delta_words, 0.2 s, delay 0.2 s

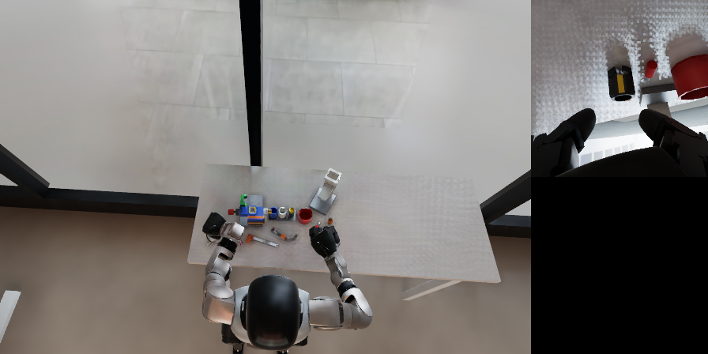R 243 1182 402, 37 68 64, -80 -11 59, 44, tips -13 55 130, -14 108 127, -47 42 59. L -165 1217 446, 14 97 18, -77 -1 64, 37, tips 8 61 125, 9 106 132, 45 42 56. Camera 1254, 1 88 48, 100 -1 0

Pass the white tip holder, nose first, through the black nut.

R left 1 down 13 away 11 tipaway 6 tipright 12 open 7t500501500 L up 1 away 1 tipaway 0 open 7t500500500i500500500m500500500
